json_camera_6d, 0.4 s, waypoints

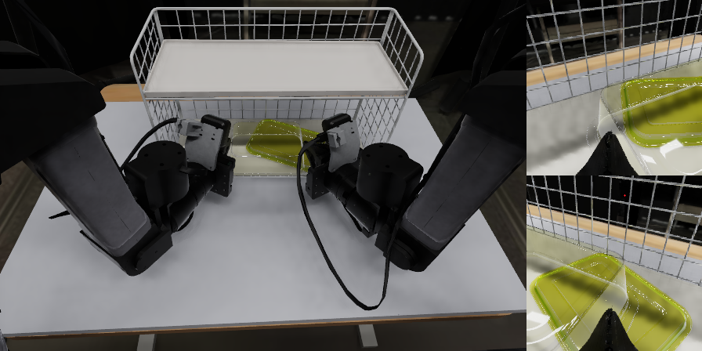R 82 -51 561, -47 -58 67, 88 -38 29, 0. L -67 -56 554, 39 -60 70, 91 35 -20, 0. Camera 464, 2 -63 -78
{"right": {"position": [0.082, -0.051, 0.561], "rotation": [-0.087, -0.724, -0.684, 0.880, -0.377, 0.287], "gripper": 0.000}, "left": {"position": [-0.067, -0.056, 0.554], "rotation": [0.128, -0.719, -0.683, 0.914, 0.353, -0.200], "gripper": 0.000}}

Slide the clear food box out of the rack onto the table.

{"right": {"position": [0.065, 0.000, 0.530], "rotation": [-0.251, -0.682, -0.687, 0.717, -0.608, 0.341], "gripper": 0.000}, "left": {"position": [-0.063, -0.002, 0.522], "rotation": [0.282, -0.684, -0.673, 0.771, 0.579, -0.265], "gripper": 0.000}}
